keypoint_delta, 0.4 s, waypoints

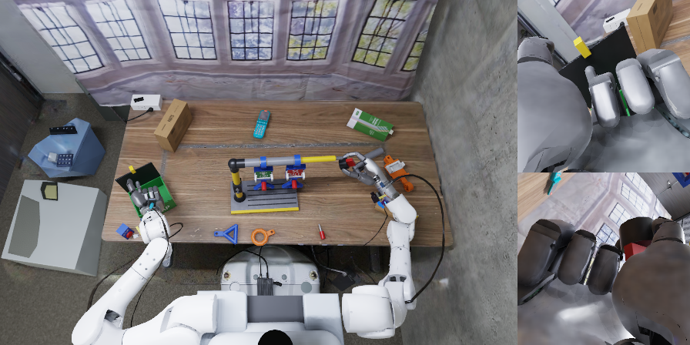R 302 1143 570, -100 -1 9, -9 -10 -99, 39, tips -55 -136 240, -54 -188 240, -21 -141 139, -5 -146 136, 10 -155 126. L -483 1138 503, -39 -20 90, 13 95 27, 49, tips -50 135 230, -51 195 230, -19 148 133, 3 148 132, 18 157 122. Camera 1387, -2 90 43, 100 2 0

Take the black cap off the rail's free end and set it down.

R494526502518599455525608533 L500500500500496498501505501i500500500
